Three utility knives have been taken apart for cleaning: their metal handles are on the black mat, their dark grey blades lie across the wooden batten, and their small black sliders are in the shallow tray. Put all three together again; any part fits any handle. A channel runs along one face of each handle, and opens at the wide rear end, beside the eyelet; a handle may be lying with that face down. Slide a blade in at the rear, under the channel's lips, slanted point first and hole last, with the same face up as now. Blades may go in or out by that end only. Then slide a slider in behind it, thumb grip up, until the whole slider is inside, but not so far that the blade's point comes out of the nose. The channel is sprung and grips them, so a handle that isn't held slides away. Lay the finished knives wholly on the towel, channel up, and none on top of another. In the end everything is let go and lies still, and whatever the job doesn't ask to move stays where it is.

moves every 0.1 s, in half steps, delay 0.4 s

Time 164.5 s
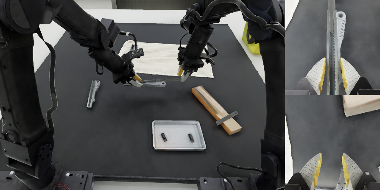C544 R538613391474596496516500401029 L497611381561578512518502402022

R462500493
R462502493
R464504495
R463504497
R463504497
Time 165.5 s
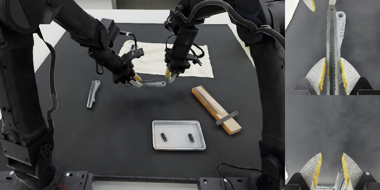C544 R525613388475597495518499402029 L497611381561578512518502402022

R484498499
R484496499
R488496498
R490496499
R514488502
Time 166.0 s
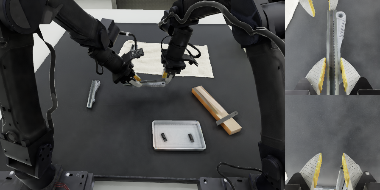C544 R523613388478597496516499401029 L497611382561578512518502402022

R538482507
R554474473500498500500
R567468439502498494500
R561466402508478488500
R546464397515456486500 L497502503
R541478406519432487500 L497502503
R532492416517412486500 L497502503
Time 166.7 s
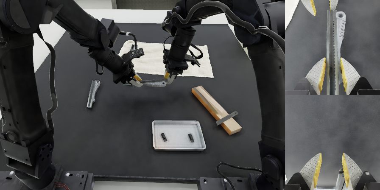C544 R525614388477597495516498401029 L498610381562578512517501402022

R532500424516402488500 L497502503
R533500426518396489500 L497502503
R533498426520392489500 L497502503
R532496428520390489500 L497502503
R532498430518390489500 L497500503499494502490
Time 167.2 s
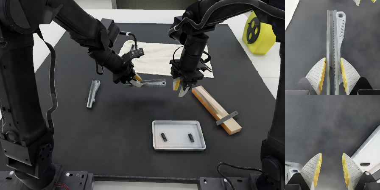C544 R532610367484598492546500411029 L498610381562577512517501401022

R532500428518392489500 L497500503499488502490
R532502430516394490500 L499500502502478501490
R533502433516396490500 L499502498500470500490
R529508446516410490500 L496506493496464501490
R528514456513424491500 L494508492492460500490
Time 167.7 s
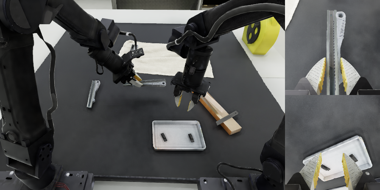C544 R534611352492599492590504458029 L498610382562578513518502402022

R525520474509450492500 L494510494491464501490
R524522484507470492500 L493510496491468501490
R521516492506484494500 L492510498493478502490
R521508492504490493500 L492508498495486503490
R521504494502494494500 L494508498496492501490
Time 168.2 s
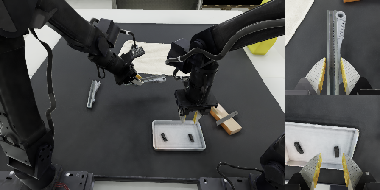C544 R535613342497600497600503509029 L498609383560576526533506406022

R520502496504494495500 L497506497
R518502495502496494500 L497506497
R518502495502496494500 L497506495
R515500498 L497504497
R511498499
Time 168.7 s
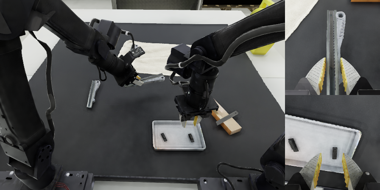C544 R535615340498600499598502521029 L497610382556577531544504410022

R506498500
R504498499
hold
hold
hold
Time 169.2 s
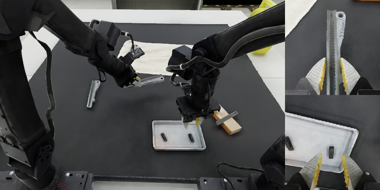C544 R537616340500600500597500523029 L497610382556577530545503411022

hold
R501514498500504500488
R501528496500508500488
R500538494500508500494
R500544494498510499500
R502542492497508497500
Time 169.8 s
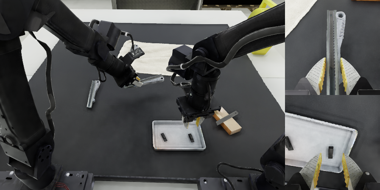C544 R537616340500600500597500524027 L497610382556577531545503411022

R504538493495508496500
R502526494495506496500
R502518494497504497500
R501512496
R501510496
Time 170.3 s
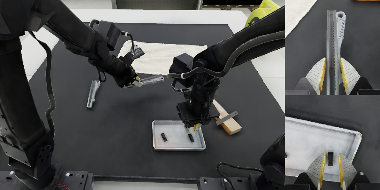C544 R538622340499600502598501520018 L497610382556577531545503411022

R499508498
R499508498
R499508498
R499506498
hold
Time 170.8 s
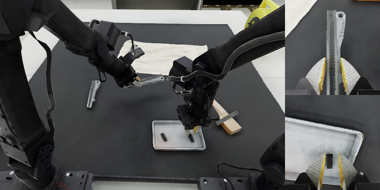C544 R538623339500600501598500520018 L497610382556577531545503411021

hold
hold
hold
R499500502500500500482
R500500500500500500482
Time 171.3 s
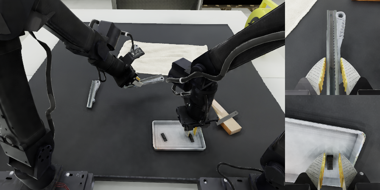C544 R538624339500600500598500518018 L497610382556577531545503411021

R499500502500500500495
R499500502500500500495
R499500502500500500495
hold
hold
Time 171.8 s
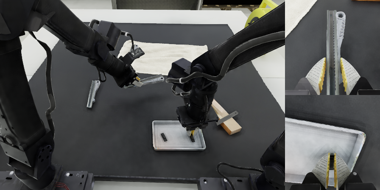C544 R538624339501600500598499518005 L497610382556577531545503411021

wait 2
R499490502
R499482502
R499474504
R496468507
R492470512505500506495
R489474515506500506495
R490478514506500506495
R491480510505500506495
R493480510505500506495
R493480510506500506495
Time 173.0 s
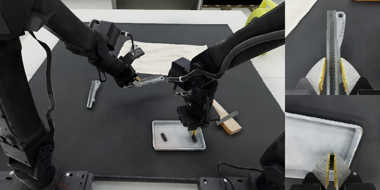C544 R539623338502600498598498518005 L497610382556577531545503411021

R491484510505498506495
R494492505
R498498501
hold
hold
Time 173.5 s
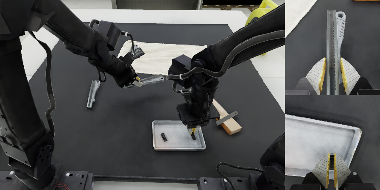C544 R538622338501600499598499518005 L497610382556577531545503411021

R500488500
R499478502500502500495
R495464530502516501495
R492458552503530503495
R491466589504554501495
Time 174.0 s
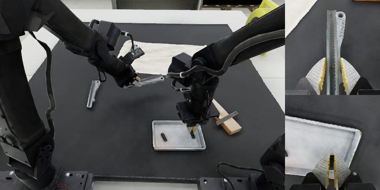C544 R538620339501600500598499519005 L497610382556577531545503411021

R494482607500572500495
R496492622496586499495
R497492627496594499495
R495490632498598499495
R494492634498602499495
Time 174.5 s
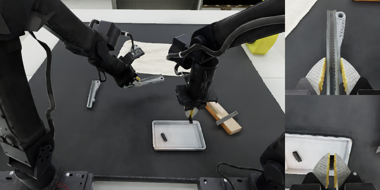C544 R537612347499600502600501508005 L497610382556577531545503411021

R496496629498600499495
R495500624498596499495
R495504605498586499495
R495508592498580499495
R481520557496562499495
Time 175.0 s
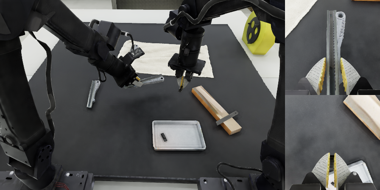C544 R535606377500600502586502449005 L497610382556577531545503411021

R465532531496548499495
R467536505495532496495
R469536493495520496495
R480532490495512496495
R492528493495508496495
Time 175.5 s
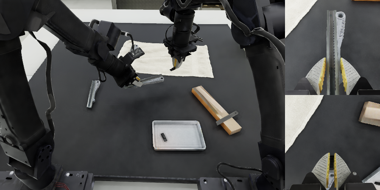C544 R533603396499600504554503416005 L497610382556577531545503411021

R497528495495506496495
R499528496495504496495
R499528496495504496495
R499528496493504496495
R500526494495502496495
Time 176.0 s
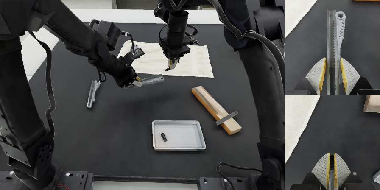C544 R529604396499600503545503411005 L497610382556577531545503411021

R498516499
R499504498
R501504498
R502504499
R502504499
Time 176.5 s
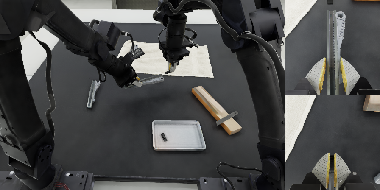C544 R529607396500600501543501410005 L497610382556577531545503411021

R502504499
R502504499
R503504497
R501502498
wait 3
R496498499
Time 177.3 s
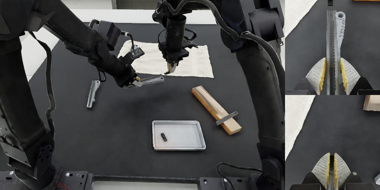C544 R529607395501600501543500410005 L497610382556577531545503411021

R493498496
R489498495
R485498493
R489498495
R489498495
R489498495
R491498495
R485498493
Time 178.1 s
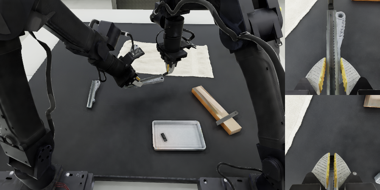C544 R527608394501600501544500410005 L497610382556577531545503411021

R484498491
R487498494
R483498493
R481498492497502503495
R485498493
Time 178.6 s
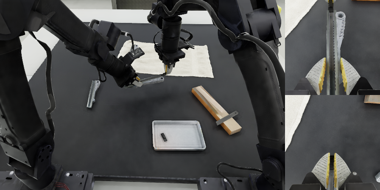C544 R525608394502600501544500410005 L497610382556577531545503411021

R483498495498502506495
R480498496498500508495
R483498495498500508495
R485498495498500506495
R487498494496500505495
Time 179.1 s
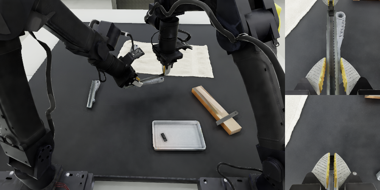C544 R524608393502600501544500410005 L497610382555577531545503411021

R487498494496500505495
R487498496498500506495
R486498498498500506495
R487498496
R490498499
R494496500
R494496500
R494496500
R494496500
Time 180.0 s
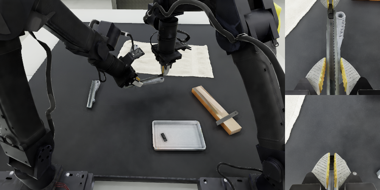C544 R522608392501600501543500410005 L497610382555577530545503411021

R494496500
R496496501
R496498501
R498498501
hold
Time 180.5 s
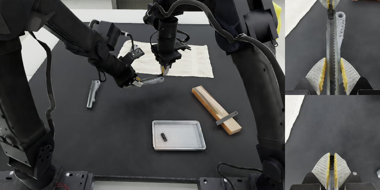C544 R522608392501600500543500410005 L497610382555577531545503411021

hold
hold
R502498501501500498514
R502498501501500498514
R501498502500500500511
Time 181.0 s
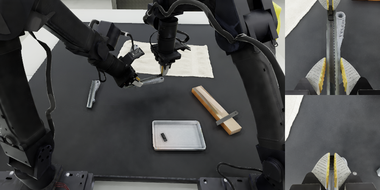C544 R522608392500600500543500410005 L497610382555577531545503411021

R504502501
R513502504
R515502505
R521504506502502494500
R524504510504500495500
R532504512504500495500
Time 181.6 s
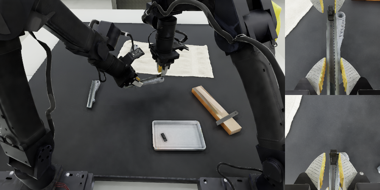C544 R519607391497600499544501410018 L497610382556577530545502411021

R539504510502498494500
R536504507502498494500
R526502504502498494500
R519500500
R516498501
R515498498
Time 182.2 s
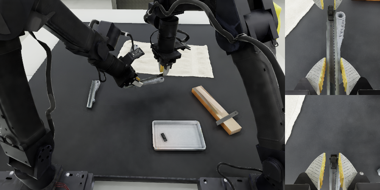C544 R522608393498600500544501410018 L497610382556577530545502411021

R515498498
R515498500
R510492503
R505488504
R499488502
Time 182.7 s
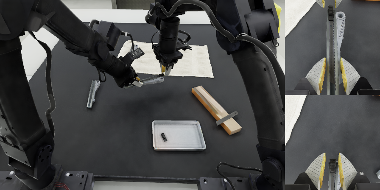C544 R523608393500600500544500410018 L497610382556577530545502411021

R498488501
R498490501
R498494501
hold
hold
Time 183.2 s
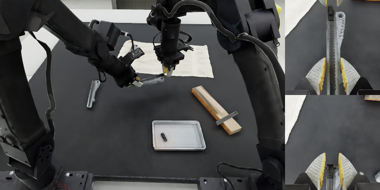C544 R525609393501600500545499411018 L497610382556577530545502411021

hold
R500500500500500500481
R500500500500500500481
hold
hold
hold
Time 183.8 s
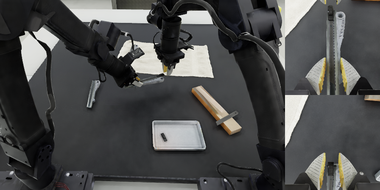C544 R525608393501600501545500411011 L497610382556577530545502411021

hold
R498500499
R496500499
R489500495
R480500492
R474500488
R467500484
R465500483
R464500483
R467500484
R472500487
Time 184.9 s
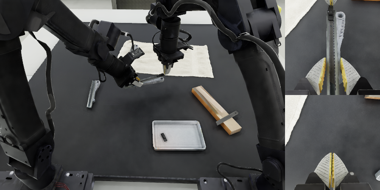C544 R524608393501600501545500410000 L497610382556577530545503411021

R476500489496500505500
R478500491496500505500
R478500491498500506500
R478500491498500506500
R478500489496500505500
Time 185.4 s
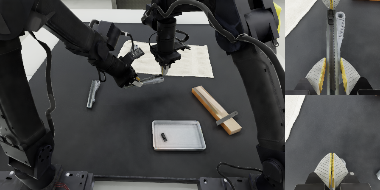C544 R522608392504600502544500410000 L497610382555577531545503411021

R481500492496500505500
R481500494498498506500
R480500496498498506500
R483500495498498506500
R490500499496498507500
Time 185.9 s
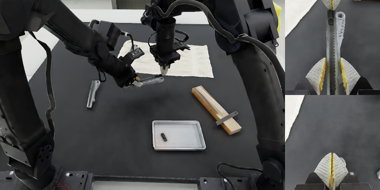C544 R522608391504600502544500410000 L497610382555577531546503411021

R499500502496498507500
R505502506496496507500
R522506511 L503500497
R531506516 L503502497
R535506517502500494500 L503502497
R534506519502502492500 L503502497
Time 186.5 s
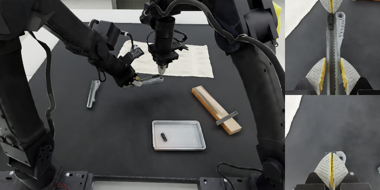C544 R519607390499600501544501410000 L496610382555577531546503411021

R535508517502502492500 L503502497
R529508515502502492500 L503502497
R524508511503502490500 L501502496
R517508507503502490500 L501502496
R513508506502502492500 L501502496
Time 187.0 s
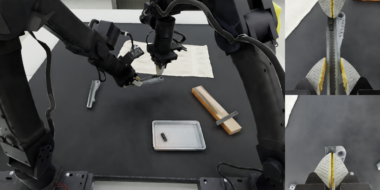C544 R517607390495600499545501411000 L496610382555577531546503411021

R515508507500502492500 L501502496
R515508507500502492500 L501502496
R516508509502502492500 L501502496
R519514508501504490500 L496504499
R523516507501504490500 L493504504
R521514506500504492500 L493504504
R520514504500502492500 L493504504
R516514501498502493500 L493504504
R513514500498502493500 L493504504
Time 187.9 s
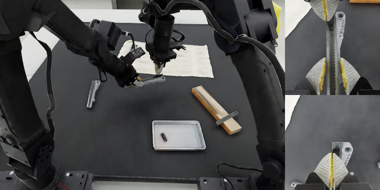C544 R516606390495600500546502411000 L498610381557577530544502410021

R509512499 L493504502
R506512500 L496504501
R505510497
R505508497
R503508497
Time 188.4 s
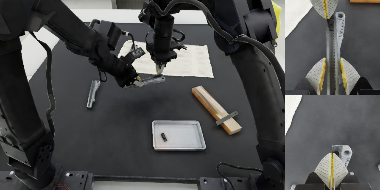C544 R517606391497600501545502411000 L498610382556577530545502411021

R503506497
R503506497
R503504497
R503504497
R502504499
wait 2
R500496500500500500540
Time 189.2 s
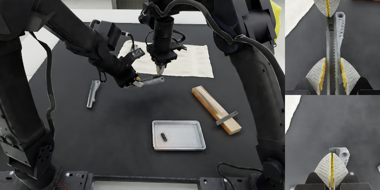C544 R518607390499600501545501411000 L497610382555578531545503411021

R500490500500500500540
R506474495499500502524
R510454495
R531458487501498509500 L499500502
R549464477504496514500 L501500504499498502490
R567462466505494516500 L501500525499488502490
R579456455503492518500 L496502553503478503490
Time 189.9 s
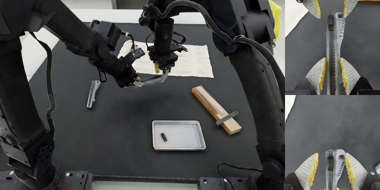C544 R519608389501600498545497410039 L497610382556577530545503411021

R586462451502492515500 L487506603502454507490
R595472443498490512500 L471510648503432511490
R600478432495488509500 L452512697504406516490
R597484417489486509500 L426514743506382523490
R592488398483484509500 L397516782508358530490
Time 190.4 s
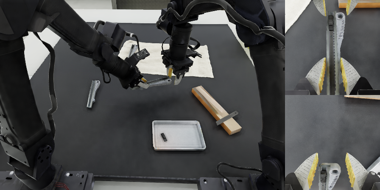C544 R529610384495600496544499410040 L503610379562575525538499408022

R587496378476480509500 L365516818512336535490
R587502368472478510500 L343516868514316542490
R571504384472482502500 L332518877518312545490
R557506402475486494500 L322524883517310547476
R561506424485486495500 L336526908514302544479
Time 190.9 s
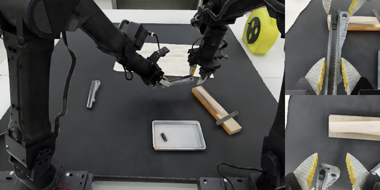C544 R551609383486599506542511410041 L523610381571569512531484406023

R557484484510486507500 L424524768508358523480
R569482479512488510500 L467528636499404510480
R560476487515488511500 L482520593505432506490
R550474492518486510500 L482520574507448504490
R538474499518486510500 L478538545505464506490
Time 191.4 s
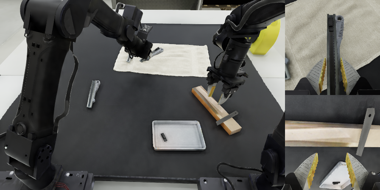C544 R564614362484597483546492412041 L504612430533576556587500450021

R530474503517486507500 L481552528502474507490
R518472510517488505500 L483550514502482507490
R511472512517490505500 L488538511502486507490
R504470514516492503500 L488528507502488507490
R501468517516494503500 L486526504500490508490
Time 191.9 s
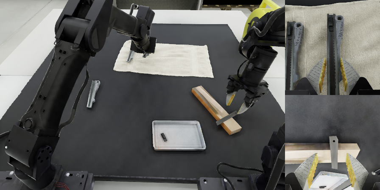C544 R577616355480596481547492412041 L503616445512577563598500480021

R498468520516494503500 L487526502500492508490
R498468520516496503500 L487524502500492508490
R498468520516496501500 L487524502500492508490
R495468522516496501500 L487524502500492508490
R497472518514498502500 L485524500500492508490
